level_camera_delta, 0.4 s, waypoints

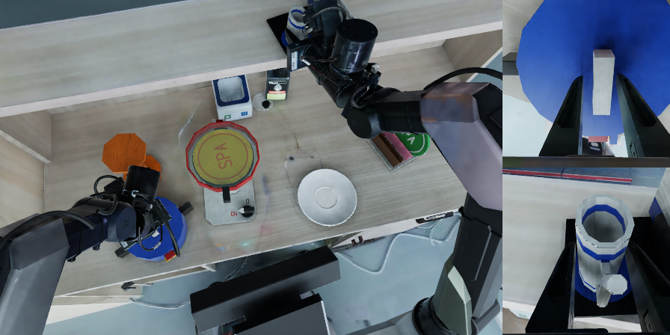R 91 488 473, -36 21 91, 93 0 37, 37. L -228 719 137, -13 98 17, 81 0 59, 25. Camera 792, 0 93 36, 100 0 0

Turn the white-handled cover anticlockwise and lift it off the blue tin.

R501502500499500500512 L500500501501500499491
